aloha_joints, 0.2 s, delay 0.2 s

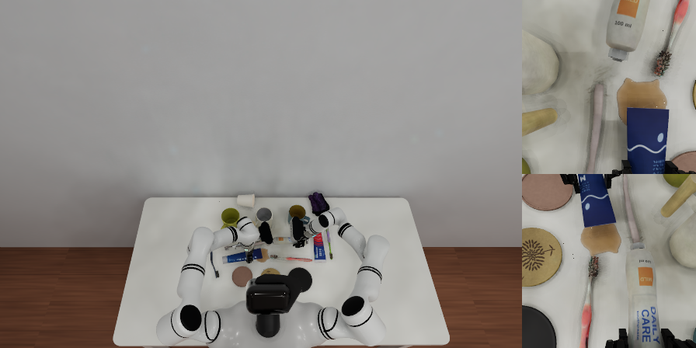R joints 53 87 -134 -57 86 57 -64, 421 -148 86, 14 29 -95, 99 -2 14, 39. L joints -79 -104 158 50 95 63 -161, 365 76 57, 9 11 -99, -98 -19 -10, 43. Camera -162 41 1469, 57 -2 -82, -3 -100 1
[-1.387, -1.815, 2.759, 0.877, 1.650, 1.096, -2.811, 0.69, 0.931, 1.519, -2.340, -0.998, 1.493, 0.998, -1.120, 0.63]

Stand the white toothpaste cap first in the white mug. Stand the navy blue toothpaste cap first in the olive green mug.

[-1.250, -1.486, 2.722, 1.359, 1.822, 0.941, -3.135, 0.00, 1.092, 1.458, -2.426, -1.217, 1.305, 1.045, -0.966, 0.00]
